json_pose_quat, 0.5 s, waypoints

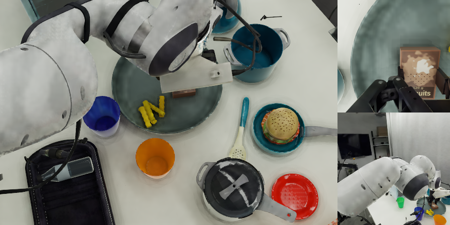R 746 77 27, 0 0 -100, -92 39 0, 48. Camera 485 -282 918, 20 32 -93, 85 -53 0
{"arm": {"position": [0.746, 0.077, 0.027], "rotation": [0.001, -0.554, 0.833, 0.002], "gripper": 0.048}}

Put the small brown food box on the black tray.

{"arm": {"position": [0.743, 0.076, 0.061], "rotation": [0.002, -0.552, 0.834, 0.002]}}
